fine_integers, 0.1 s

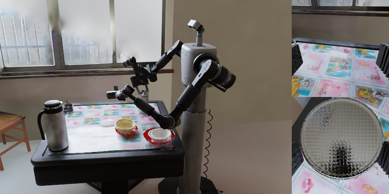R 374 -237 186, -25 43 -86, 87 49 -1, 80. L 606 -61 247, 18 -96 -20, -98 -18 0, 80. Camera 567 1775 878, -10 -93 -34, -99 11 0
37426,-23670,18609,-13434,-22965,-3512,8000,60583,-6085,24706,15031,-12551,12247,8000

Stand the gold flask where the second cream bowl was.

37798,-24194,19450,-13479,-22955,-3542,8000,60589,-6080,24710,15032,-12549,12248,7998
